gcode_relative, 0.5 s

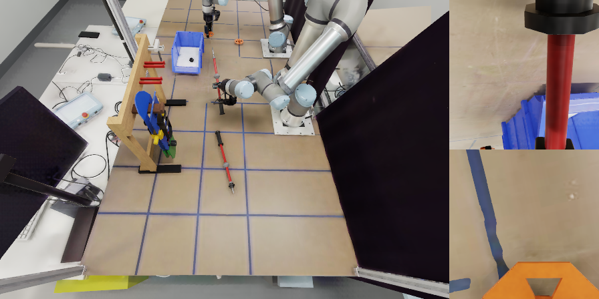R 569 -463 48, -2 1 -100, 22 97 0, 74. L 475 258 172, 41 -72 -56, 91 36 22, 13. Camera 453 1085 914, -2 -47 -88, -100 -1 3

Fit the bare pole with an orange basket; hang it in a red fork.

T1 G91 G1 X4.9 Y2.1 Z5.2 A0.1 B-0.7 C0.0 S34.1
T2 G91 G1 X0.0 Y0.0 Z0.0 A0.0 B0.0 C0.0 S0.2
